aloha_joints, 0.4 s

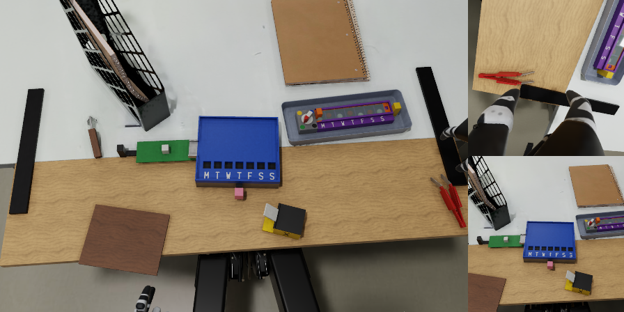R joints -96 -69 120 7 3 -1 14, 484 -366 134, 15 5 -99, 92 36 15, 54, tips 11 32 210, 15 100 204, -3 54 137, -25 64 135, -47 75 135. L joints 28 17 -25 -38 -67 4 55, 249 211 7, 99 5 10, 9 5 -99, 36, tips 7 47 189, 16 135 185, 25 88 133, 47 95 126, 69 106 120. Camera 119 51 891, 42 0 -91, -1 -100 0
[0.482, 0.304, -0.429, -0.657, -1.177, 0.071, 0.957, 0.38, 0.007, 0.047, 0.189, 0.016, 0.135, 0.185, 0.025, 0.088, 0.133, 0.047, 0.095, 0.126, 0.069, 0.106, 0.120, -1.680, -1.200, 2.088, 0.123, 0.049, -0.013, 0.247, 0.55, 0.011, 0.032, 0.210, 0.015, 0.100, 0.204, -0.003, 0.054, 0.137, -0.025, 0.064, 0.135, -0.047, 0.075, 0.135]

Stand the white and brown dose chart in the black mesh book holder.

[0.449, 0.254, -0.418, -0.651, -1.203, 0.067, 1.020, 0.37, 0.007, 0.047, 0.189, 0.016, 0.134, 0.185, 0.025, 0.088, 0.133, 0.047, 0.095, 0.126, 0.069, 0.106, 0.120, -1.680, -1.200, 2.088, 0.123, 0.049, -0.013, 0.247, 0.61, 0.010, 0.032, 0.210, 0.015, 0.099, 0.204, -0.003, 0.054, 0.137, -0.025, 0.064, 0.135, -0.047, 0.075, 0.135]
